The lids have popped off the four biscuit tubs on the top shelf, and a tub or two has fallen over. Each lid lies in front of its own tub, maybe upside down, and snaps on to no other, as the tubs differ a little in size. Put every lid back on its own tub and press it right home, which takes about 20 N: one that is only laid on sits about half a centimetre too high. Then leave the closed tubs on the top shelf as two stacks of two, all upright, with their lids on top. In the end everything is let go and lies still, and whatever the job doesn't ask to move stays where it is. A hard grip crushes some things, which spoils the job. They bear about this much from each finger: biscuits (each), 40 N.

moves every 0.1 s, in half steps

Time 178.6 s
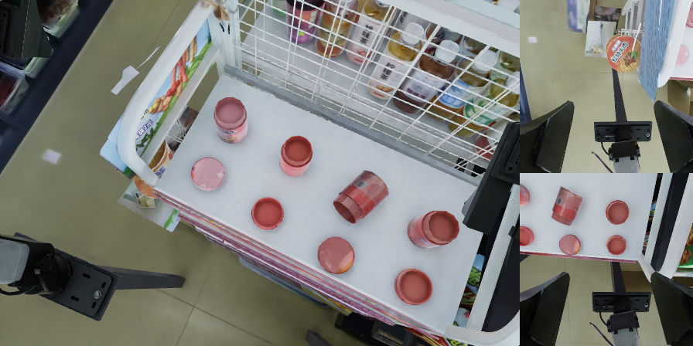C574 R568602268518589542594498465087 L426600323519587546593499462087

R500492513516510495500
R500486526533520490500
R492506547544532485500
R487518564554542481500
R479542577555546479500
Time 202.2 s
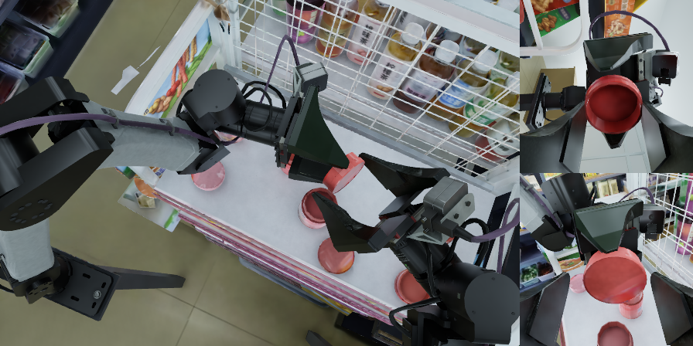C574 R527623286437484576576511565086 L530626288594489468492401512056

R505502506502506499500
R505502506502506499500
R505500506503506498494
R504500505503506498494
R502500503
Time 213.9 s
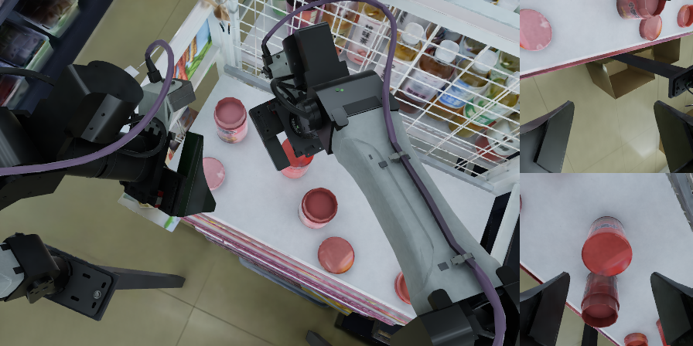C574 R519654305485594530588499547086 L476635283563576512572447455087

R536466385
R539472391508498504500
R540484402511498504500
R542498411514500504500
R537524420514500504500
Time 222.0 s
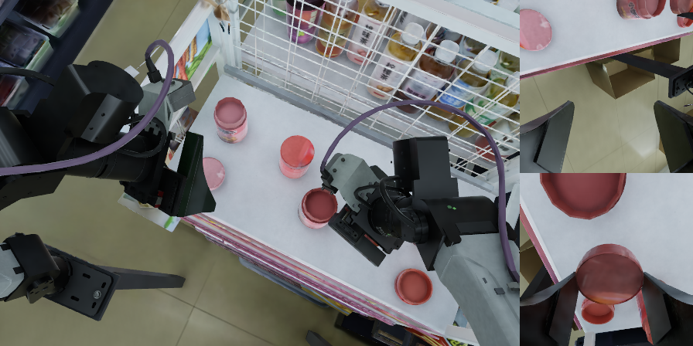C574 R546661274475594523562497579065 L476635283564576512572447455087

R481406489492506499490
R469438499489508499490
R442458517489508499490
R422472531489508496490
R418480542493506495490
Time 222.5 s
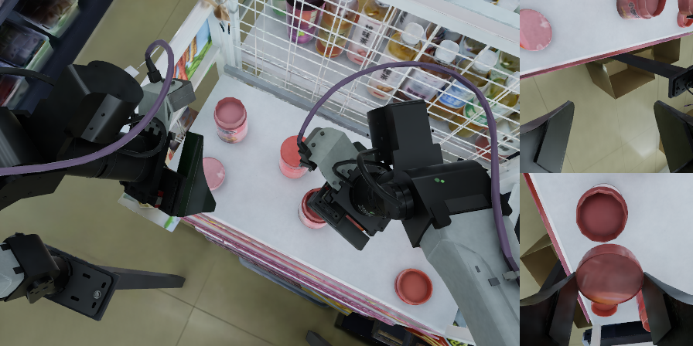C574 R534650280473594520561500579065 L476635283564576512572447455087

R423484545499504496490
R455506533499506496490
R477528523501506494490
R496532511501506494490
R502528509503506495490
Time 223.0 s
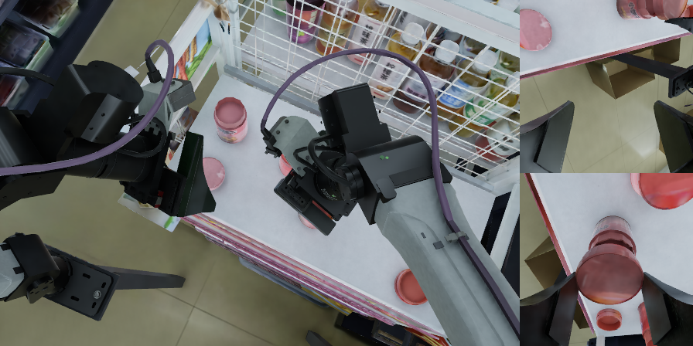C574 R525653284473595518560502580065 L476635283564576512572447455087

R502522506502504493490
R502518506502504493490
R503510508503504495490
R504508505502504496490
R505506506502504496490
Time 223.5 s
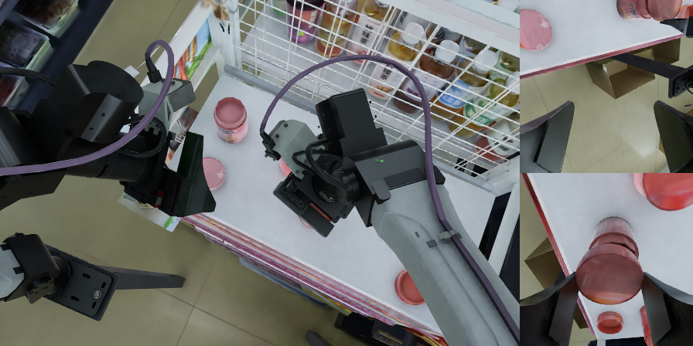C574 R525656283474595518561502580065 L476635283564576512572447455087

R505504506503504495490
R505504506503504495490
R505504506502504496490
R504502505
R502502503
hold
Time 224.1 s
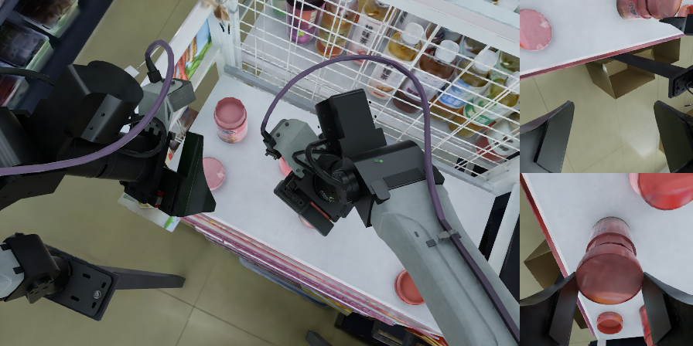C574 R525656284475595519562501579065 L476635283564576512572447455087

hold
hold
hold
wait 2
R498506504503500500490
R499512508
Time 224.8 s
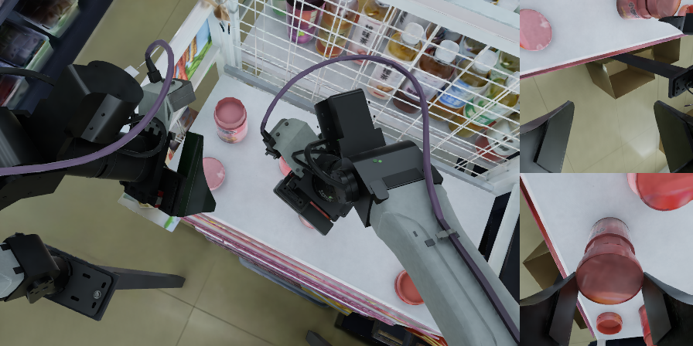C574 R525656284476595519562500578065 L476635283564576512572447455087

R501520507504500502490
R504524505
R506524501501500502490
R506522501500500500490
R506524501
